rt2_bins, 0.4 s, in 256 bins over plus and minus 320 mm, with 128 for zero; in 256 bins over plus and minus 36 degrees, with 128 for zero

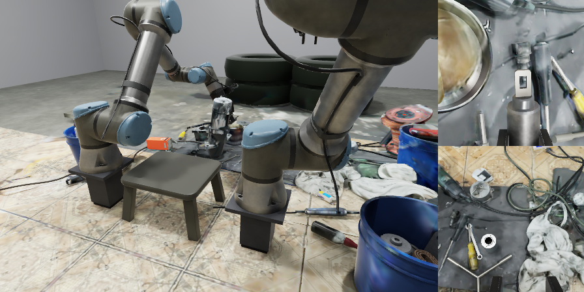R 373 -356 586, 51 1 -86, 2 -100 0, 36. L 630 16 175, -7 -53 -85, -40 -76 51, 24. Camera -655 -435 620, 85 34 -40, 37 -93 0

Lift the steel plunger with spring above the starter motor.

0 128 128 128 128 128 128 151 131 120 139 98 80 74 254
